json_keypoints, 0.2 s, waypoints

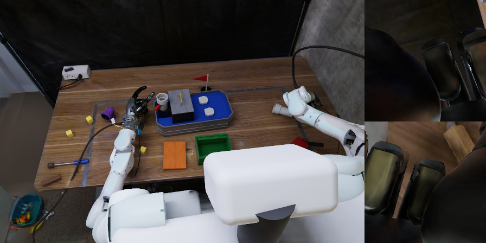R 525 -570 46, -25 -34 -91, -80 59 0, 53, tips 31 -127 246, 33 -193 247, 32 -137 143, 51 -142 133, 63 -144 118. L 666 194 159, 46 -86 21, 82 32 -48, 94, tips -54 115 236, -58 225 234, -17 148 143, 1 155 132, 19 160 122. Camera -149 142 1039, 58 -7 -81, -12 -99 0
{"right": {"points": [554.7, -529.2, 154.9, 554.4, -592.0, 46.3, 495.4, -548.5, 46.0], "thumb": [31.4, -126.9, 246.1], "index": [32.8, -193.2, 247.5], "middle": [31.6, -137.2, 143.4], "ring": [50.8, -141.5, 132.6], "little": [62.5, -143.8, 118.3]}, "left": {"points": [611.6, 298.0, 133.9, 713.2, 212.4, 131.9, 619.8, 176.1, 186.2], "thumb": [-53.7, 114.9, 235.5], "index": [-58.1, 225.4, 233.6], "middle": [-17.1, 148.3, 143.2], "ring": [0.9, 155.3, 131.8], "little": [18.8, 160.2, 121.8]}}

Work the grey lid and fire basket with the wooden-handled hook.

{"right": {"points": [564.6, -532.3, 141.6, 564.5, -595.2, 32.8, 504.5, -551.0, 32.9]}}
